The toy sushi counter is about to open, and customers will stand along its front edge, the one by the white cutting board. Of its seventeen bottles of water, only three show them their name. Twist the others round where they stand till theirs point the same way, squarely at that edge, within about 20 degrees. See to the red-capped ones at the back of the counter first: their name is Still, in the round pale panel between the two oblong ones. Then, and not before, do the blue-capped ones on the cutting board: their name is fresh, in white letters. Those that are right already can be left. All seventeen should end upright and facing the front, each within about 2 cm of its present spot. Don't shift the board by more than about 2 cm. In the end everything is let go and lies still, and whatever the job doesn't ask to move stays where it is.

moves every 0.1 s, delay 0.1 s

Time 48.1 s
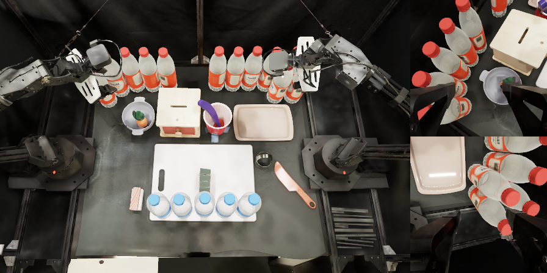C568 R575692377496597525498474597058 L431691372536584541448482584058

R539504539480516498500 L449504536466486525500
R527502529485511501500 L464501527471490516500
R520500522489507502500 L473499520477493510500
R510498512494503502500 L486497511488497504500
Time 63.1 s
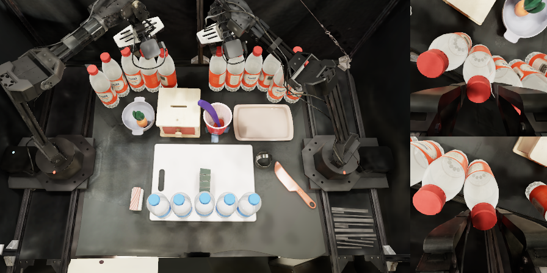C568 R517704406500600500407500463031 L454704404500600500584500554031

R496488502502529503490 L500491503500466500490
R497491502502539503490 L501492503501454499490
R497492501502544503490 L500493504502446499490
R496493501501547503490 L501493503502442499490
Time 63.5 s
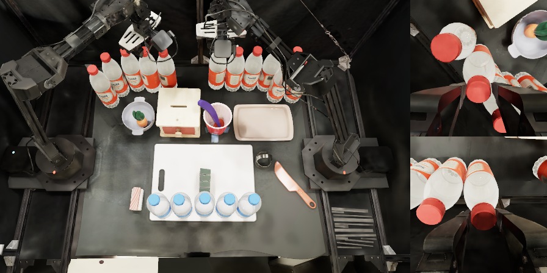C568 R517702406500600501400500504031 L454703404499600499549501587030

R495493501501547504490 L501494504501442500490
R495493500501547504490 L500493505502442499490
R495493500501547504490 L499493506502442499490
R495493501501548504490 L499493506502442499490
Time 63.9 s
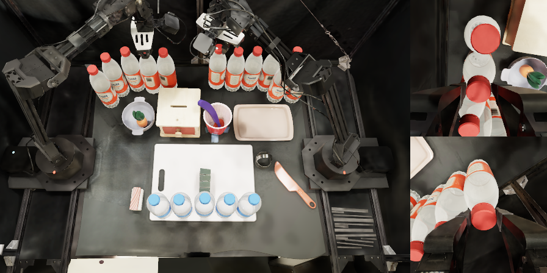C568 R517702406501600501422500562031 L455703404499600498476501597030

R495493501501548504490 L498493507502441499490
R496493501501547504490 L498493507503442499490
R496492501501547504490 L498493506503442499490
R496492502501548504490 L498493506502441499490
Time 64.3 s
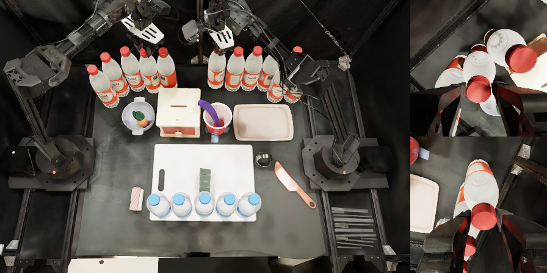C568 R516703406500600501474499597031 L455703405499600498416500554030

R497492502501548504490 L498493505502441499490
R498493503501542503490 L497494505502448499490
R498495503501537503490 L497495504503455499490
R498498503500526502490 L496497503503468499490
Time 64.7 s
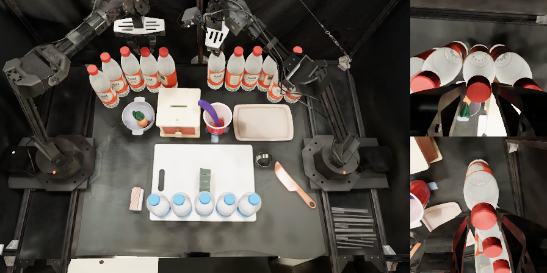C568 R516703406501600500532500595030 L454703405499600498401499486030

R499499503500518501490 L496500502502478500490
R499499503501509501490 L496501502502488500490
R499497503501503502490 L495502503501495500490
R498496503501501502514 L496502503501498500514
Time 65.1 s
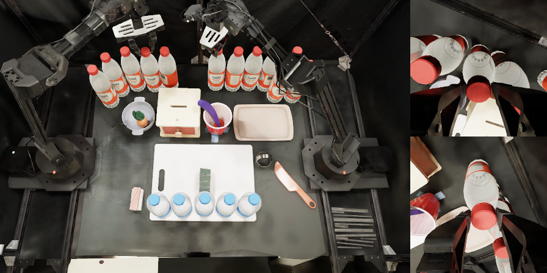C568 R515704406502600499551500586030 L454704405500600499407500462030

R498496503501501502511 L496502503501498500510
R499485503504501504518 L495490503501498500517
R498475503505500506511 L495478502501499501511
R508469501504500505507 L503471502501505500508
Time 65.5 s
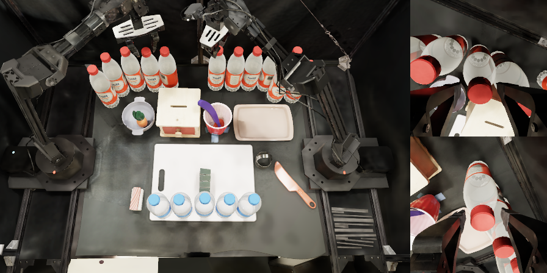C568 R515703407500600500551500586048 L454703405500600499408500462046

R517465499502500503500 L513471502501512500500
R533473498500500499500 L527483500501524500500
R544486497497500496500 L539492496501533500500
R541496498498500497500 L538501495501530500500
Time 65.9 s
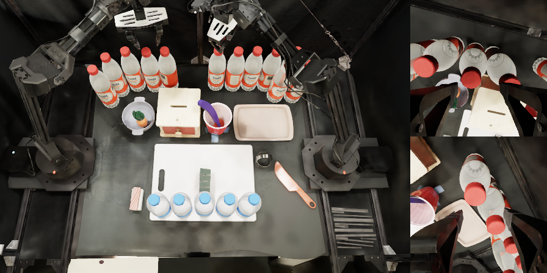C568 R522695406500600500552500586052 L460695406500600500402500481051

R533501498 L530505496501523500500
R518501499 L515503500501512500500
R507499499 L506499502501504500500
L500497503
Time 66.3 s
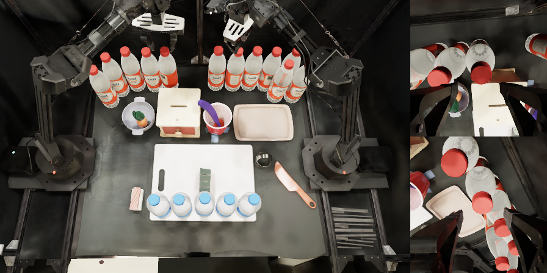C568 R532696405502600498552500585052 L470697404500600499400500507051

L499497503
R500497500 L499497503
R500497501 L499497503
R500497500 L499498502
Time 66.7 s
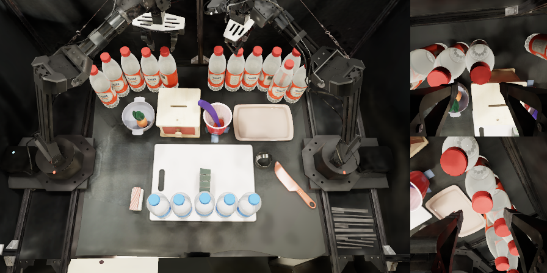C568 R533696405502600498552500585052 L470697404500600499400500507051

hold
hold
hold
hold
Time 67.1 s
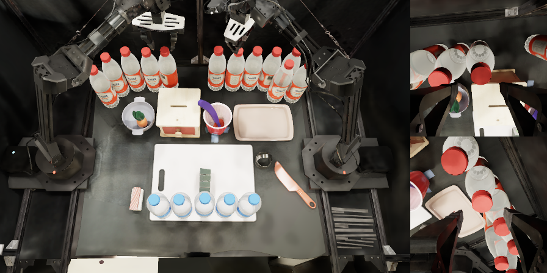C568 R533695405502600499552500586052 L470696404500600500400500507051

hold
R500507500 L501507501
R500514499 L502514501
R500518499 L501519500
R500518499 L500520499
R500513499500500500493 L499514498500500500494
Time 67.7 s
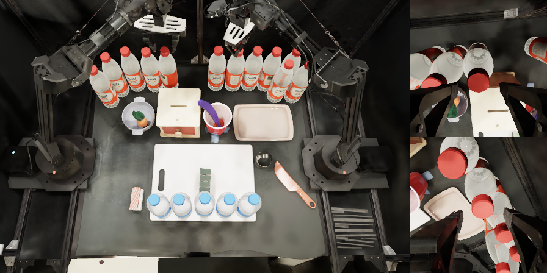C568 R533700405502600499552500586052 L471701405500600501400500507051

R500510499500500500493 L499510498500500500494
R500506499500500500485 L498503497500500500485
R500503499500500500489 L498499497500500500488
R500501499500500500481 L497497497500500500480
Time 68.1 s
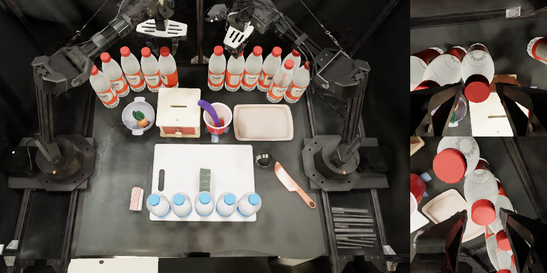C568 R533703405501600499552500586038 L471705405500600500400500507039

R499502500500500500486 L498497497500500500485
R498497501500504500491 L499493498500495500491
R497493502500508500492 L500488499500489500491
R497492503500519500492 L500487500500476500491
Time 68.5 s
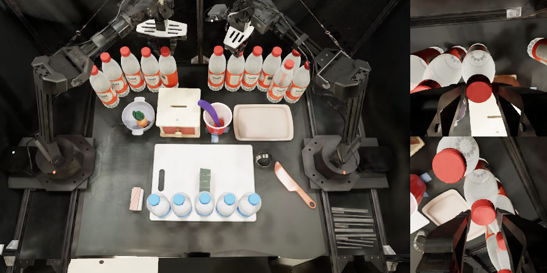C568 R533703405502600499554500584031 L471705405500600500400499504031

R497492503500528501490 L500490500501465499490
R497494503501537501490 L499493500501453499490
R498496504501543501490 L499494500501446499490
R499497504501545501490 L497494499501442499490
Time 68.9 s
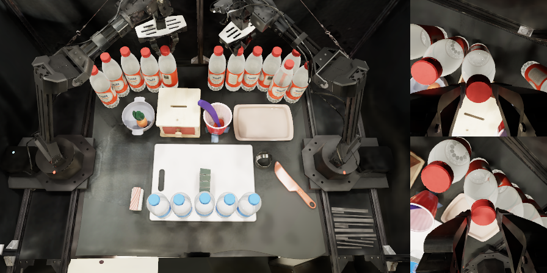C568 R533701405502600498581500559031 L471703405499600499410499456031

R500498505501546501490 L496492499501441499490
R500497505501546502490 L496490498501442499490
R500498503501546501490 L496490498501441499490
R501498503501546501490 L497490497501442499490
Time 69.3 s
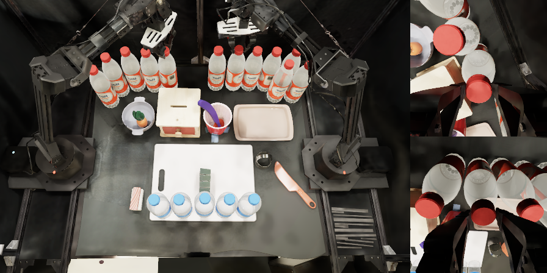C568 R532701405501600498600499504031 L471704405498600499466498406031

R501497502501546501490 L497490497502442499490
R502497501501541501490 L497492496501448499490
R502497501501536501490 L498494495501455499490
R502499500501526501490 L500496495501469499490
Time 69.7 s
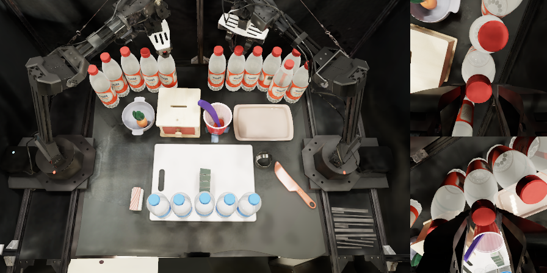C568 R532702406500600497587498451031 L470704405499600499536500407031

R503500500501518501490 L501498494501480499490
R503501501501509501490 L500498494501490499490
R502501502501504500490 L500498495501496499490
R502502502501502500514 L500498495500499499514
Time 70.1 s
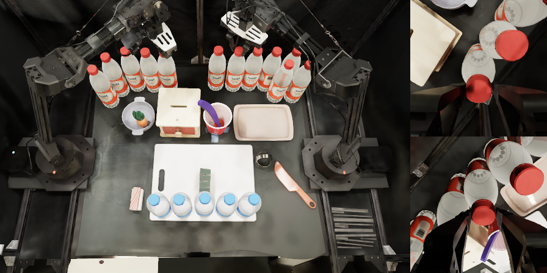C568 R533703406499600498576499435031 L470705405499600500558500418031

R502501502501502500511 L500497496500500499510
R502490502500502499518 L500486496500500500517
R502479502500502499511 L500477495499500500511
R517475503500502499507 L501478496499500500507
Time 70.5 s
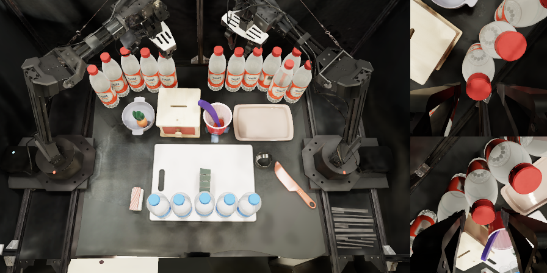C568 R533701405499600499576500435048 L469702404500600501558501419047

R533477503 L502487497
R560484503 L502493497
R580493502 L502497497
R574503502 L502499497
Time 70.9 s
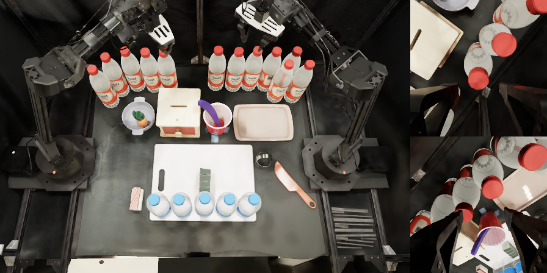C568 R546693405499600499576500435052 L469696404500600501558501419051

R559510501 L503501498
R532511499 L503503498
R512508499 L503503497
R502506499 L503504497
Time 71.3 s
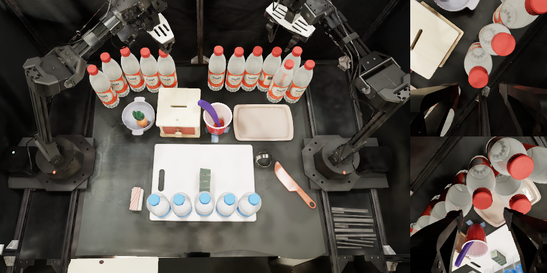C568 R564694406498600500575501434052 L469695404500600501558501419051

R500505500 L503504497
R501505501 L502502497
R500505500 L501502499
R500505500
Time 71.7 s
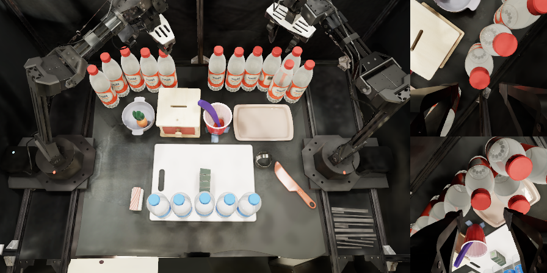C568 R565694406498600499575501434052 L469696404499600500558500419051

R500504501
R500504501
R500502501
hold
hold
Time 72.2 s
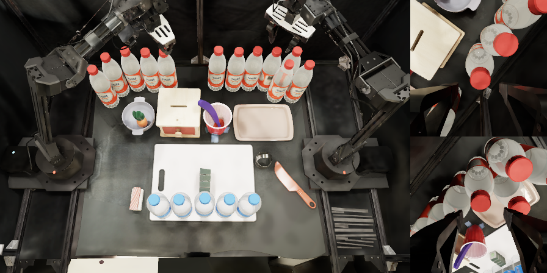C568 R565695406499600499575500434052 L470696404499600500558500419051

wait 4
R499507500
R499514500
R499519500
R499520500
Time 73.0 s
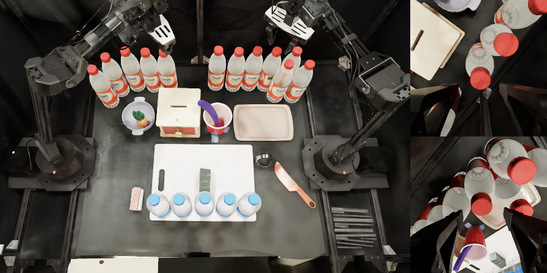C568 R565698406499600499575500434052 L470696404499600500558500419051

R499515499500500500493
R499510499500500500493
R500506499500500500485
R500504499500500500489
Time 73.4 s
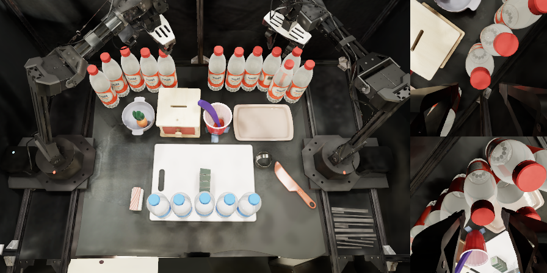C568 R565702406499600499575500434043 L470696404499600500558500419051

R500502499500500500481
R500501499500500500486
R500501499500500500491
R500501499500500500492
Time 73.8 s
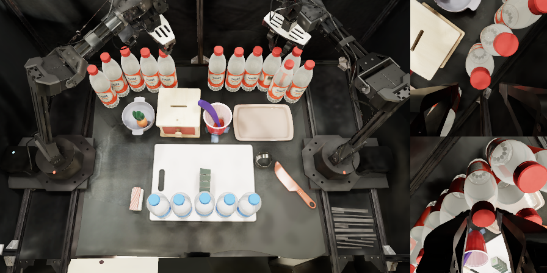C568 R565703406499600499575500434030 L470696404499600500558500419051

R500501499500500500492
R499497501500495500490
R498492503500490500490
R497491503500477499490
R497491503500467500490
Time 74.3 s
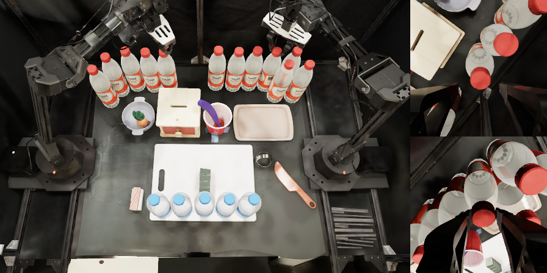C568 R565703406499600498581499441030 L470696404499600500558500419051

R497491503501456500490
R496491503501449501490
R496491503501446501490
R496491503501446501490
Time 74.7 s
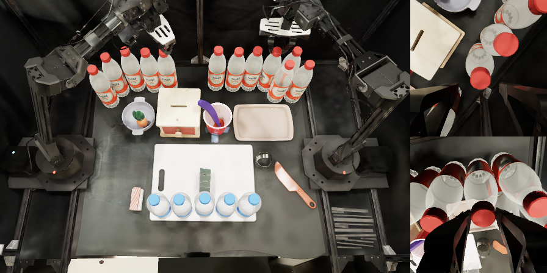C568 R564703406501600497600499495030 L470696404499600500558500419051

R497491503502445501490
R497491503502445501490
R497492503502452502490
R496494503502458502490
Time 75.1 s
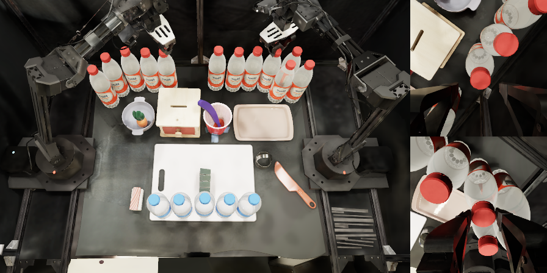C568 R564703405503600497579500562030 L470696404499600500558500419051

R496497503502470502490
R497500501501480501490
R497501500501490501490
R497501500501496502490
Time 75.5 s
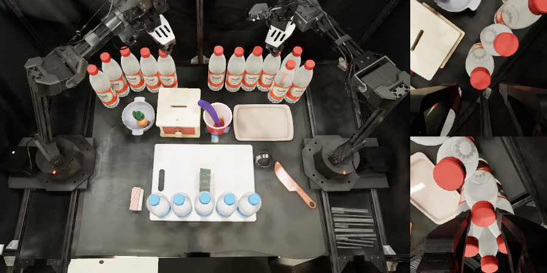C568 R564703406503600499552500585030 L470696404499600500558500419051

R497501500500499501514
R497501500500499501511
R497490500500499501519
R498479499500499501511
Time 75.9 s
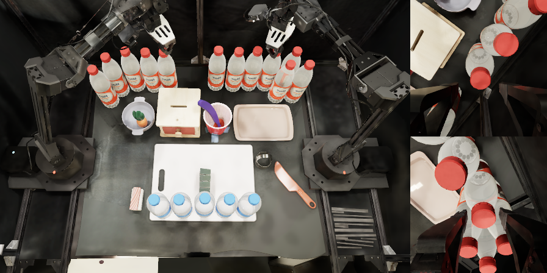C568 R564703406502600499550499586043 L470696404499600500558500419051

R507471500500502501507
R515469501501504502500
R532477503501508502500
R546483504502512502500
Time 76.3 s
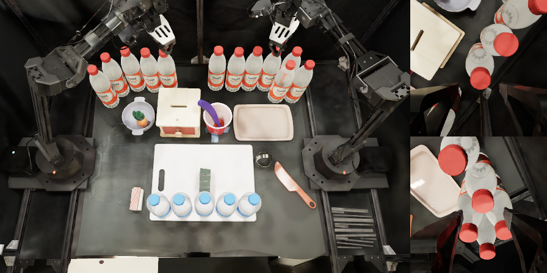C568 R568697405503600498552500585052 L470696404499600500558500419051

R544494502502511502500
R535501500501509501500
R518502500501504501500
R508499500
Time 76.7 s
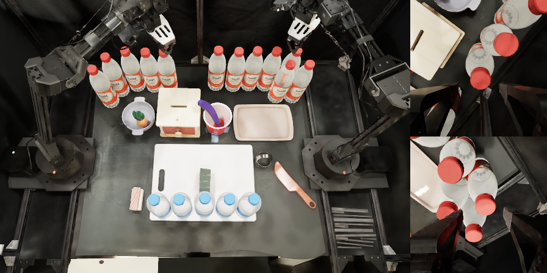C568 R581696406502600499562500578052 L470696404499600500558500419051

R502498500
R501497500
R501496500
R501496500
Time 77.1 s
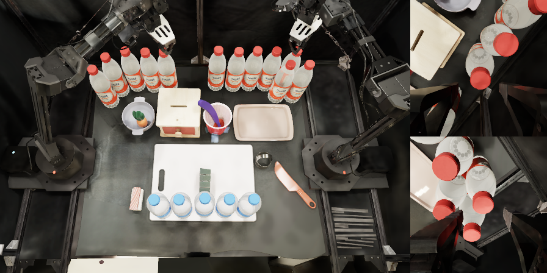C568 R582696405502600499563500578052 L470696404499600500558500419051

R501497501
R501498501
hold
hold
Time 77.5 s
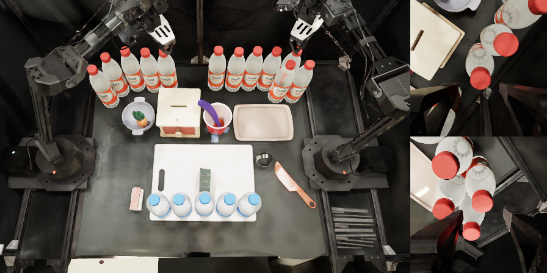C568 R582696405502600499563500578052 L470696404499600500558500419051

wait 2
R500506500
R499513500
R500519500
R500521499
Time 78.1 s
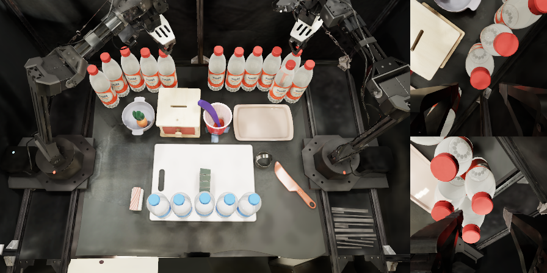C568 R582698406501600500563499578052 L470696404499600500558500419051

R500517499499500500494
R500512499499500500494
R500508498499500500485
R501506499499500499488
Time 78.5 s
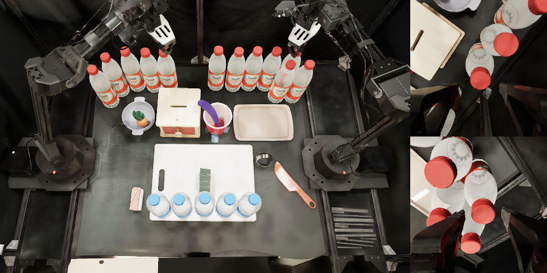C568 R582702406501600500563500578044 L470696404499600500558500419051

R501505499499500499481
R500504499499500499486
R499499501499506500492
R499495502499511500492
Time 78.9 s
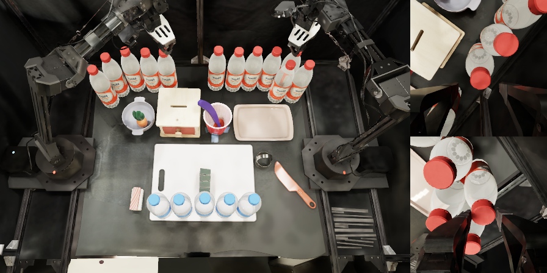C568 R582702406501600500563500577030 L470696404499600500558500419051

R499494503499524500492
R499494503500534500490
R498494503501546501490
R498495503501553501490
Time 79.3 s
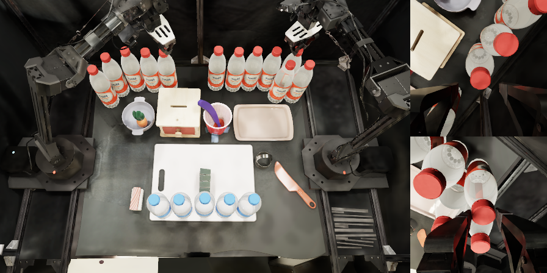C568 R582702406501600498585500552030 L470696404499600500558500419051

R499496504501556501490
R500495504502557501490
R500495503502557501490
R500495503502557501490
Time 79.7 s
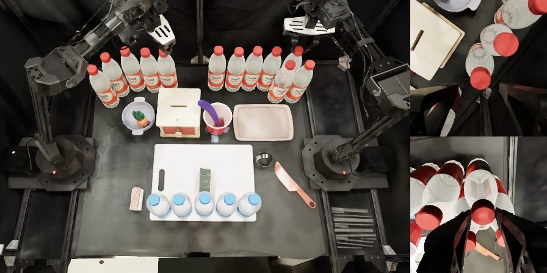C568 R582702406500600497598499482030 L470696404499600500558500419051

R500497502502551501490
R500498502502545501490
R501501501502531501490
R502502500501521500490
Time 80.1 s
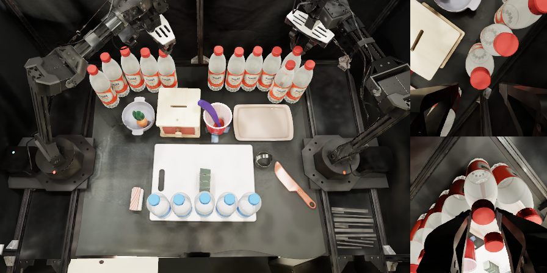C568 R582702407499600498569499428030 L470696404499600500558500419051

R502503500501511500490
R501504500500505500490
R502504500500502500514
R502505500500502500512
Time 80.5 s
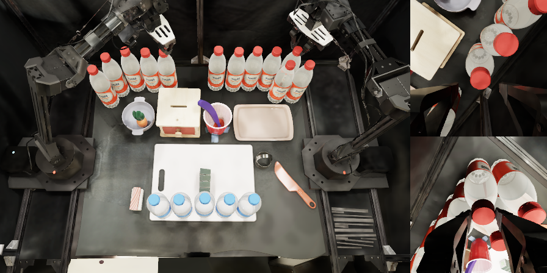C568 R582702407498600499560501420031 L470696404499600500558500419051

R502492500500502499519
R501479500500501499511
R497473490500501499506
R492472480
